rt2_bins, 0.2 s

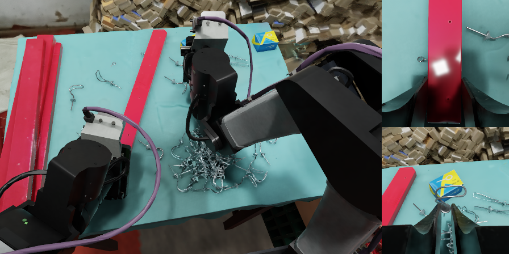R 457 -125 91, 99 -11 -11, -11 -99 2, 12. L 242 78 23, 73 -27 -62, -35 -94 0, 39. Camera 51 -3 549, 43 -14 -89, -17 -98 7

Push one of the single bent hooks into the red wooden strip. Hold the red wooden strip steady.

0 145 137 129 125 127 136 255 128 128 128 128 128 128 155
